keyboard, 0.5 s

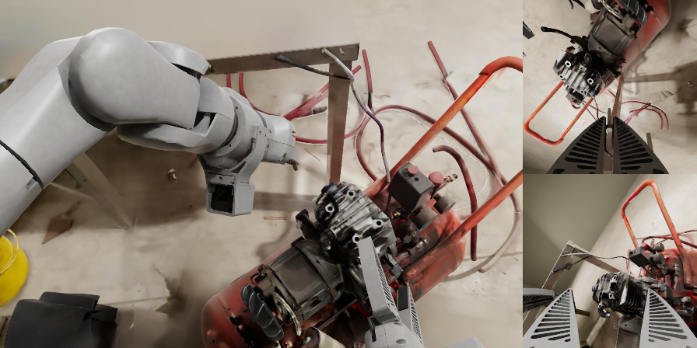R 124 651 203, 1 38 93, 50 80 -33, 118. L -14 583 367, 30 88 37, -93 18 31, 11. Camera 1353, -8 86 50, 100 10 0

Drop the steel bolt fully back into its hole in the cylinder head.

R> z2 L> d42 f22 s33 i4 e33 j8 x6
